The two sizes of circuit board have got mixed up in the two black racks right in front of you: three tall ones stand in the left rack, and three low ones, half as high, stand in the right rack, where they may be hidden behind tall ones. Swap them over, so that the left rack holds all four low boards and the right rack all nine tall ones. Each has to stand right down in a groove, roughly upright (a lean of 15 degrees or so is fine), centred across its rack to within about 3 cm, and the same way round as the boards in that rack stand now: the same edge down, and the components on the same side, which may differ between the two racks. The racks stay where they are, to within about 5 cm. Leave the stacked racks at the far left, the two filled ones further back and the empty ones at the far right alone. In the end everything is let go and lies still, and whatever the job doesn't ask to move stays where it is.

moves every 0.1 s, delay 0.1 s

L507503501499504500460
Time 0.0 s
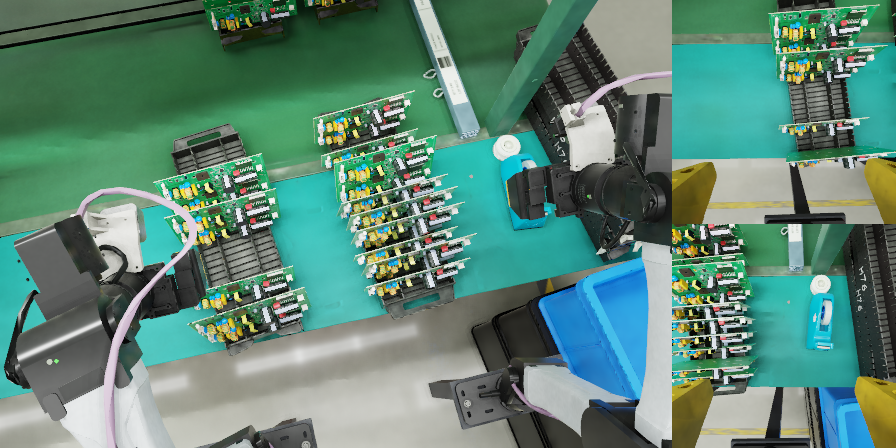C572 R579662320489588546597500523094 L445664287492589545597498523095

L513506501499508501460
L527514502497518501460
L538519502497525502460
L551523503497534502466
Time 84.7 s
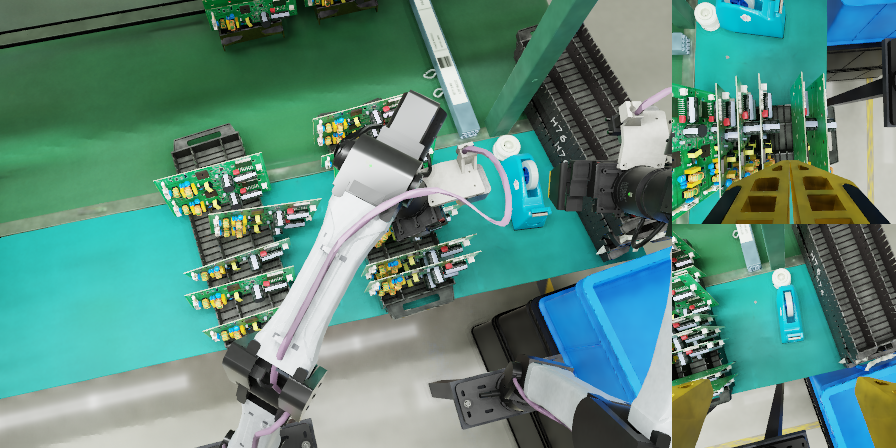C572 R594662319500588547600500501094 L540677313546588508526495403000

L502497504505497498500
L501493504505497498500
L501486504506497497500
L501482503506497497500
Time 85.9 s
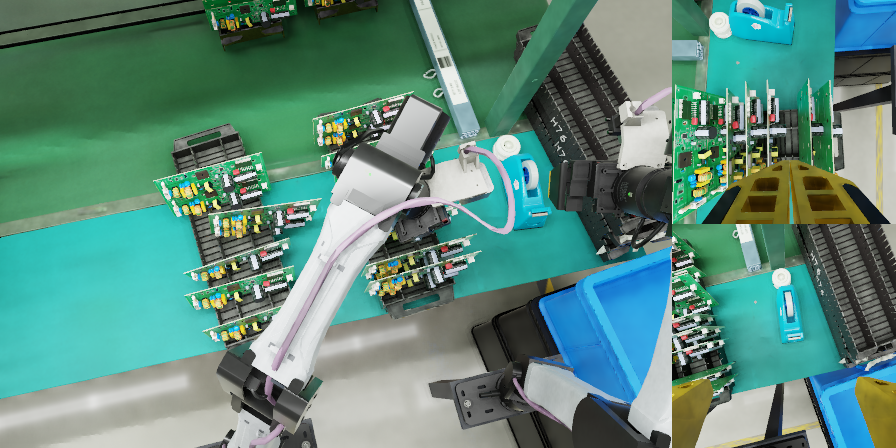C572 R594662319500588547600500501094 L541675313548587513528500404000

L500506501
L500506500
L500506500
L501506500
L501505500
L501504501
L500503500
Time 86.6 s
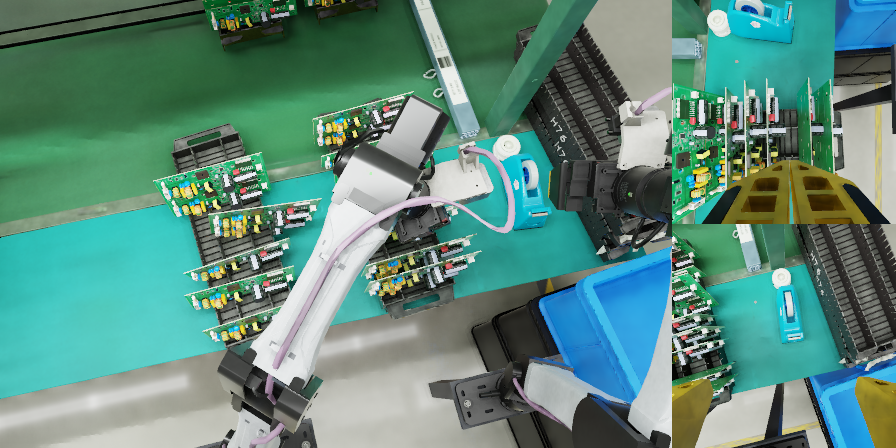C572 R594662319500588547600500501094 L541675313547587513528499404000

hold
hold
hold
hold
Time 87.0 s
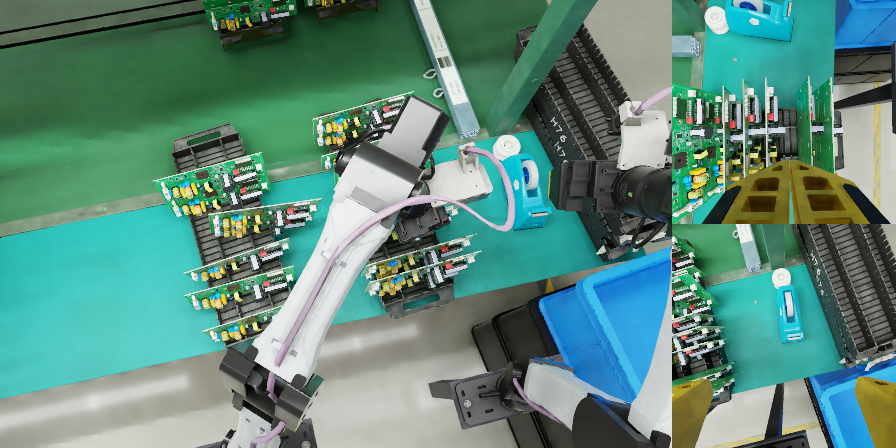C572 R594662319500588547600500501094 L541677313547588512528498404000

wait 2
L493500501500500501540
L485502503500500502540
L469505506500501505525
L452508509500501508500
L434511511500502511500
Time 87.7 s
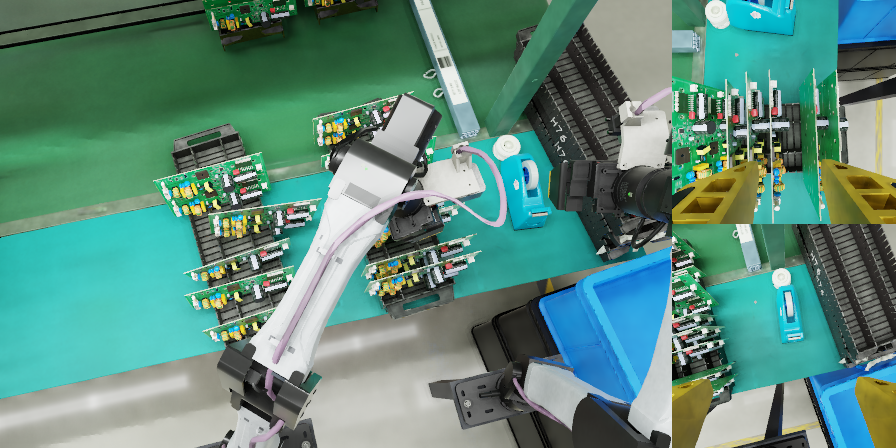C572 R594662319500588547600500501094 L537678315545588512527499404039

L424514510500503513500
L419516508500504514500
L418515507501505514500
L420517506501507514500
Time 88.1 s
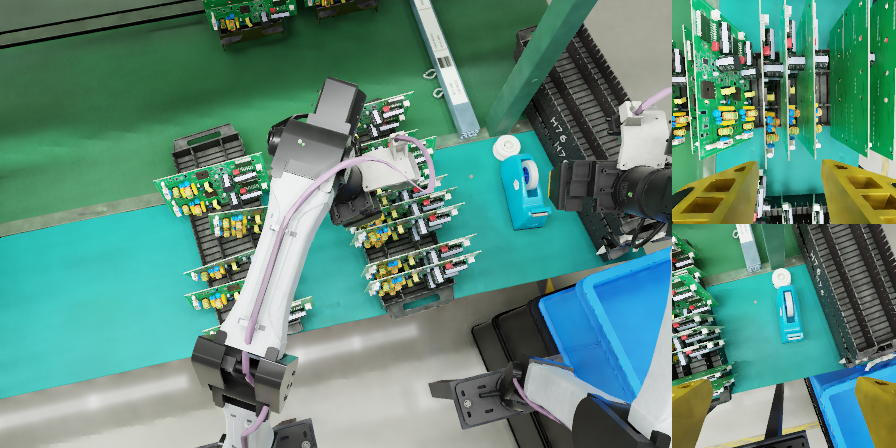C572 R594662319500588547600500501094 L517683321537592511529500404039

L423519505501508514500
L437524503500507512500
L450528501500507510500
L470528500500506507500
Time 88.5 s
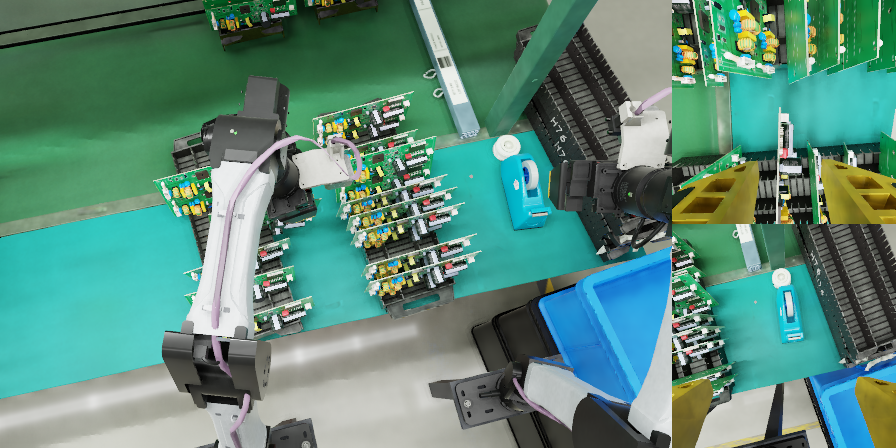C572 R594662319500588547600500501094 L491692325526596510525503403039

L483523501502505504500
L490515503503503503500
L491510503504501502500
L491506503504500502500
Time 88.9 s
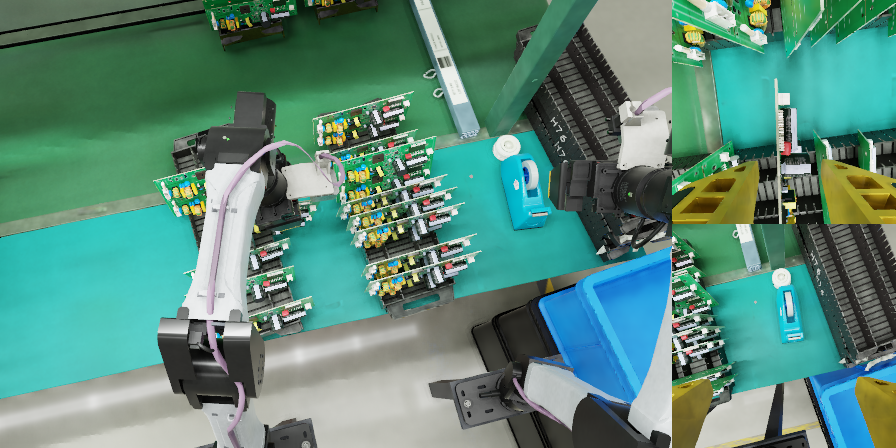C572 R594662319500588547600500501094 L487702325523597506521501402039

L490506501504500502500
L492500501504500502500
L493494501504500501500
L494489501504499501500
